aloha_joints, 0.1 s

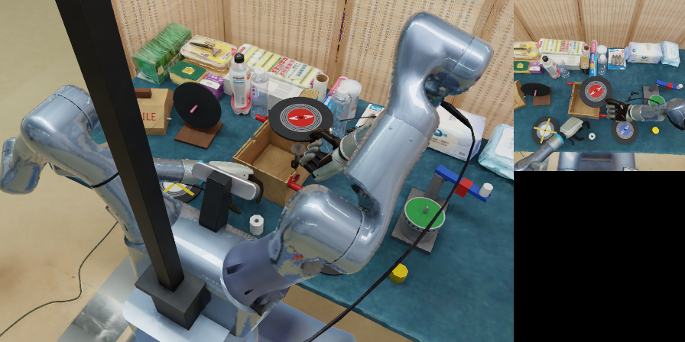R joints 99 -53 -21 -100 -136 26 -118, 393 -45 243, 69 72 0, 1 -1 -100, 6, tips -14 100 106, -34 108 136, -40 79 99, -55 78 85, -68 79 71. L joints 2 -103 -37 -107 24 11 92, 260 51 66, -30 -64 -71, 91 -42 0, 52, tips -4 91 127, 12 130 149, 17 79 86, 33 80 75, 51 81 70. Camera -310 -278 963, 58 31 -76, 47 -88 0
[0.032, -1.791, -0.642, -1.869, 0.421, 0.185, 1.601, 0.49, -0.004, 0.091, 0.127, 0.012, 0.130, 0.149, 0.017, 0.079, 0.086, 0.033, 0.080, 0.075, 0.051, 0.081, 0.070, 1.736, -0.923, -0.371, -1.742, -2.382, 0.454, -2.061, 0.05, -0.014, 0.100, 0.106, -0.034, 0.108, 0.136, -0.040, 0.079, 0.099, -0.055, 0.078, 0.085, -0.068, 0.079, 0.071]

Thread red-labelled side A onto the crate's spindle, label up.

[0.032, -1.791, -0.642, -1.869, 0.421, 0.185, 1.601, 0.55, -0.004, 0.091, 0.127, 0.012, 0.129, 0.148, 0.017, 0.079, 0.086, 0.033, 0.080, 0.075, 0.051, 0.081, 0.070, 1.715, -0.941, -0.355, -1.733, -2.373, 0.441, -2.080, 0.00, -0.014, 0.100, 0.106, -0.034, 0.109, 0.136, -0.040, 0.079, 0.098, -0.055, 0.078, 0.085, -0.068, 0.079, 0.071]
